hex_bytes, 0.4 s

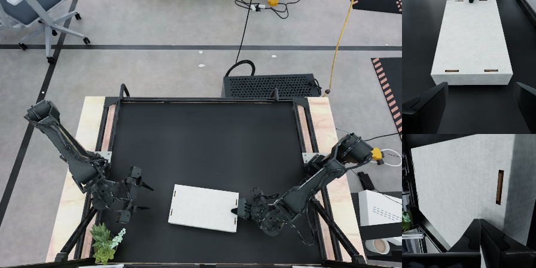R 125 958 118, -82 57 11, 56 82 -7, 0. L -191 881 153, 81 58 -10, -14 2 -99, 60. Camera 1025, 0 91 42, 100 0 0

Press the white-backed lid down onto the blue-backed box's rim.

80D69759E8057F680CC068008008008008008003F7
